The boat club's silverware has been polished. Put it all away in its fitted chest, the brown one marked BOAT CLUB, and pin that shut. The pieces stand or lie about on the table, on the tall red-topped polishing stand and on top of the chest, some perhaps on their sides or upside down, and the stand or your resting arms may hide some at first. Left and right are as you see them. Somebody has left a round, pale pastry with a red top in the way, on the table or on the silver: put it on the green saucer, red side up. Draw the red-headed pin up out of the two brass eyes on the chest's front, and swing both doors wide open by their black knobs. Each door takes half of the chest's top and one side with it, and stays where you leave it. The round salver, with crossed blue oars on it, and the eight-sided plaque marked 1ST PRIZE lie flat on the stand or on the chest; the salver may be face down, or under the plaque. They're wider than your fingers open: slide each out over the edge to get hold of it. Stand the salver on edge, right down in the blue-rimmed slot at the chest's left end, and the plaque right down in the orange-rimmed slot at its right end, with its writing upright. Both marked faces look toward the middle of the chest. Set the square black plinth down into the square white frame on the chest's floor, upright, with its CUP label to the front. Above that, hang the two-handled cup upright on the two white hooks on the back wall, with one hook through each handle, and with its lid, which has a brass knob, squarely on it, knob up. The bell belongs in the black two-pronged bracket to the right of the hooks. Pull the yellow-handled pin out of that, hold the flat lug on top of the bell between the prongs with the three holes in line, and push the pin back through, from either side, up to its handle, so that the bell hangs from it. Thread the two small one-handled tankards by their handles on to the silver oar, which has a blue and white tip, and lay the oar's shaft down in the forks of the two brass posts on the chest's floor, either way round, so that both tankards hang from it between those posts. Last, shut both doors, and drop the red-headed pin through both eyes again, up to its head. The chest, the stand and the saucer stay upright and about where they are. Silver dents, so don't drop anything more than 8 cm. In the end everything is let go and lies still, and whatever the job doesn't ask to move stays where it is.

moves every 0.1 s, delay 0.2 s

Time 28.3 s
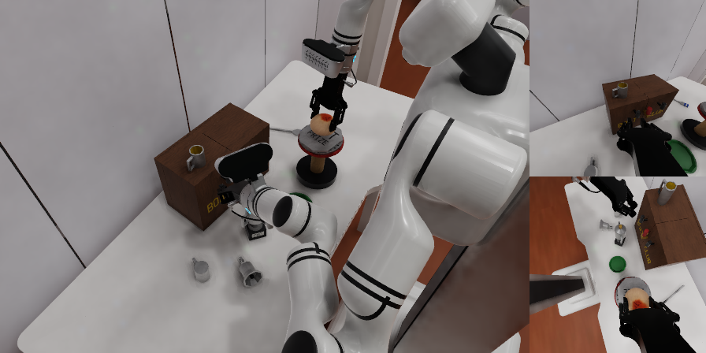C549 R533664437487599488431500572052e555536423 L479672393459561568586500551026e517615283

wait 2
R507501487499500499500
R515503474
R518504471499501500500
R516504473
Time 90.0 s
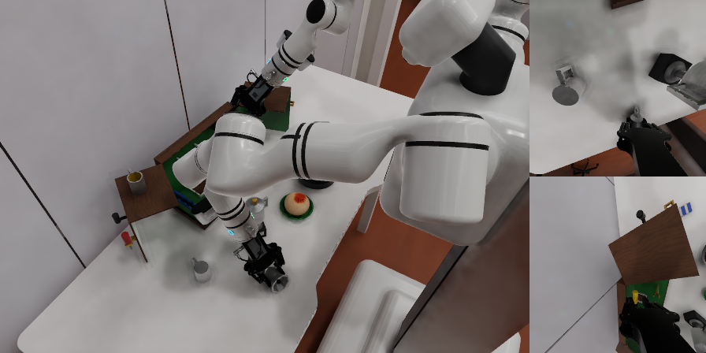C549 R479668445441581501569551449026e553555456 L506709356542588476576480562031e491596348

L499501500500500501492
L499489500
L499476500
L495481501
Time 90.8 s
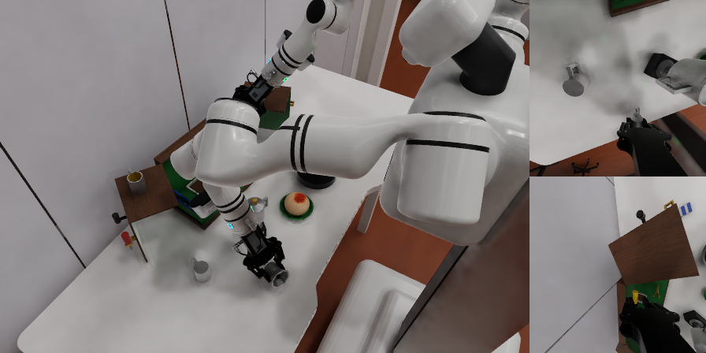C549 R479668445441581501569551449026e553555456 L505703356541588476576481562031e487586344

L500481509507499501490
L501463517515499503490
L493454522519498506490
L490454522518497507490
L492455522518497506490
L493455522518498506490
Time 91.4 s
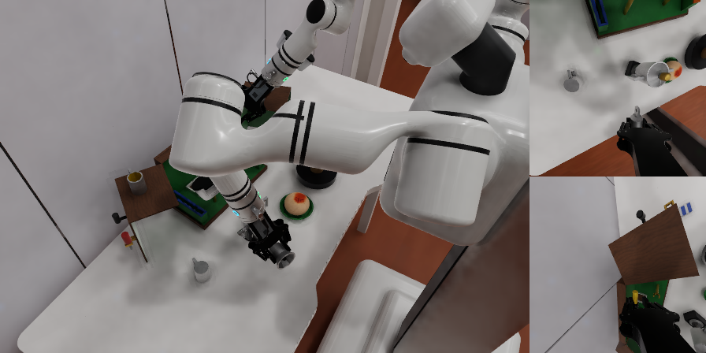C549 R479668445441581501569551449026e553555456 L508687364537593497577471557031e485569333

L492460523518497507490
L491465525518496507490e510475463
L490473526516495508490e510482470
L489480525515494510490
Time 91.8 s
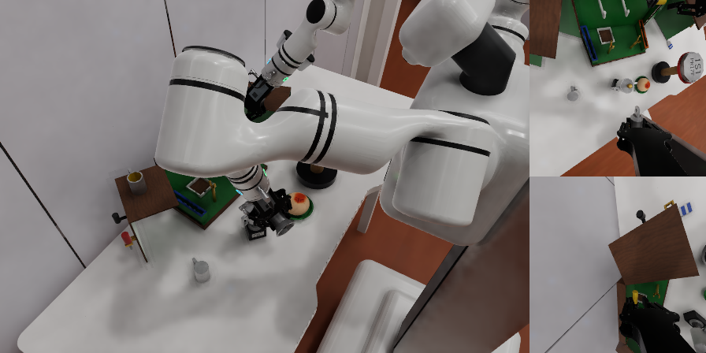C549 R479668445441581501569551449026e553555456 L507670374529593523578463550031e488555320

L489485527515494511490
L487488529514494511490
L487489532514495511490
L489488534515496512490
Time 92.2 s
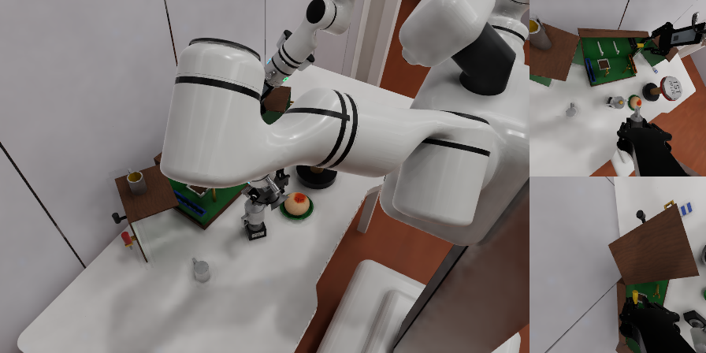C549 R479668445441581501569551449026e553555456 L502664384513589543578464552031e492548318

L491489538515497513490
L492490542515497513490
L491498538513496513490
L491506531511495512490
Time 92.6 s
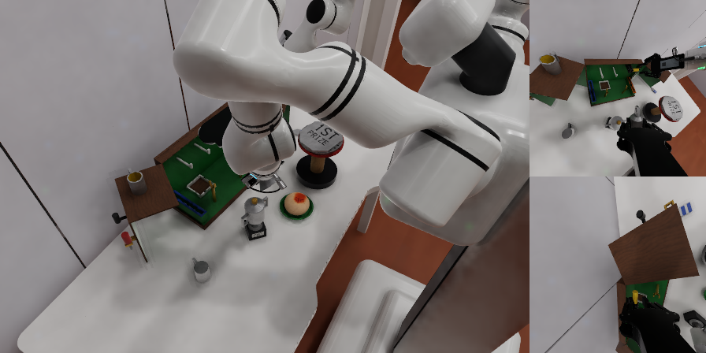C549 R479668445441581501569551449026e553555456 L496661397493579561580468551031e494545336

L490512529510495512490
L490517527509494512490
L495514516505496507490
L496515515504497507490
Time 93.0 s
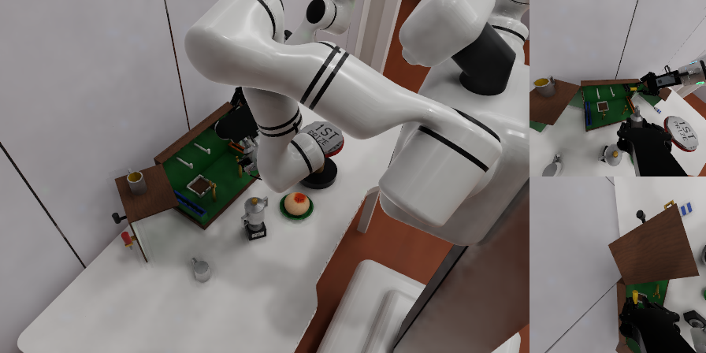C549 R479668445441581501569551449026e553555456 L490664410473565571581477553031e494559354

L487516523506496512490
L495515518505497508490
L496516516505497508490
L488516524507496512490
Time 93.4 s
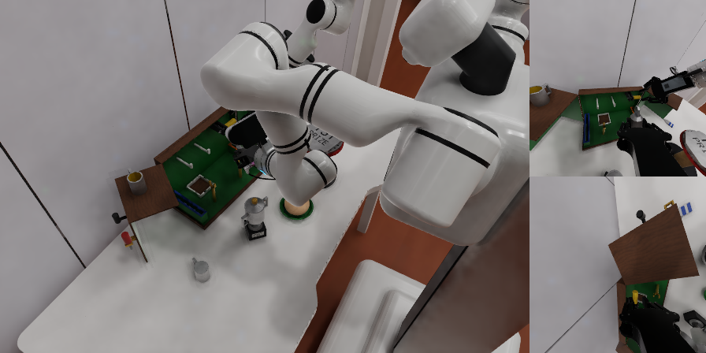C549 R479668445441581501569551449026e553555456 L487669418462557573581483556031e496575363

L495515517504497508490
L497516515504497507490
L491513519506496509490
L496515517505497508490
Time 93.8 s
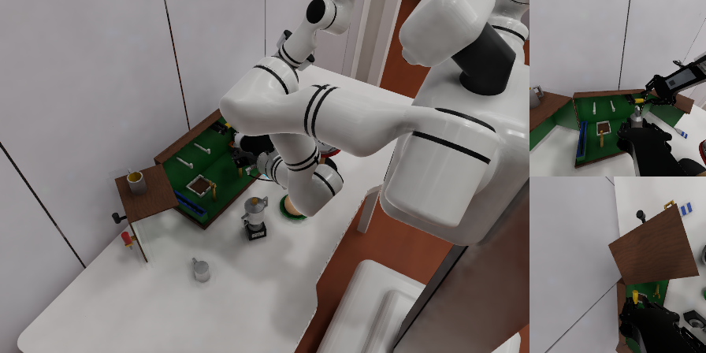C549 R479668445441581501569551449026e553555456 L481674426450543575580491559031e501590367

L499510509502499504490
L499508507502499503490
L495506509503498505490
L498508508502498504490
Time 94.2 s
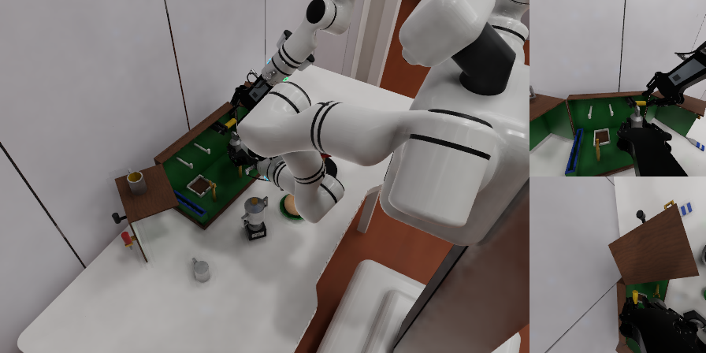C549 R479668445441581501569551449026e553555456 L478678432444535575579495561031e506600368

L499508506502499503490e503518491
L499506505502499503490e500516489
L498506503
L499505505501499502490
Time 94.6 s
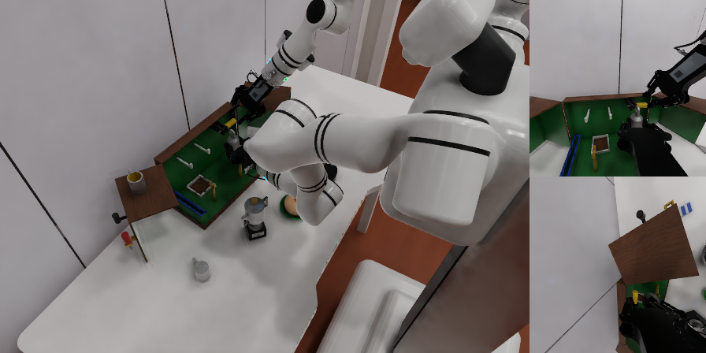C549 R479668445441581501569551449026e553555456 L477680435440529575578498563031e508607366

L498503506502499503490
L500505504
L500504502e499508493
Le498505493
